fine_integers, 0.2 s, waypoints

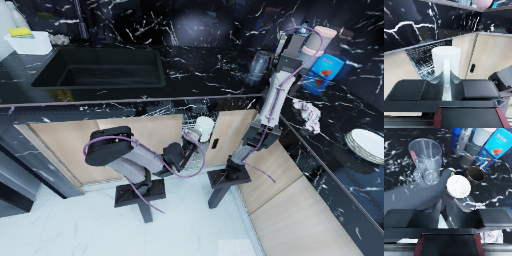R 257 -423 97, 76 -54 -36, -52 -84 18, 34. L 134 -59 -151, 73 -65 20, -66 -75 -1, 13. Camera -331 150 416, 65 -24 -72, -22 -97 11
25658,-42325,9726,22218,-4821,14318,3401,13427,-5899,-15127,15831,-6182,19564,1346

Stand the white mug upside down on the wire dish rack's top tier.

25717,-42323,9750,22129,-4935,14427,3410,13729,-6588,-14973,15752,-6141,19573,0
